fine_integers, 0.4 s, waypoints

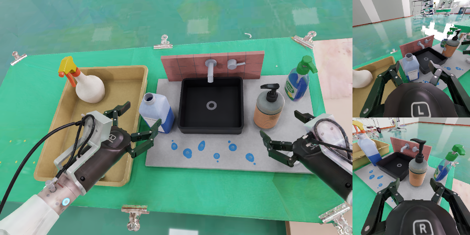R 427 -117 104, 75 50 -43, 55 -83 1, 96. L 414 209 175, 85 -39 -34, -44 -89 -8, 93. Camera 142 -2 700, 43 22 -88, 11 -98 -19
42702,-11713,10413,-23206,-7115,-14744,9564,41446,20931,17468,23384,-6198,16772,9288

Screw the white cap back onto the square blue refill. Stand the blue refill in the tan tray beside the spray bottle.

40304,-14139,10162,-22919,-11266,-11088,9620,37853,22271,13029,24447,-2948,17142,9383
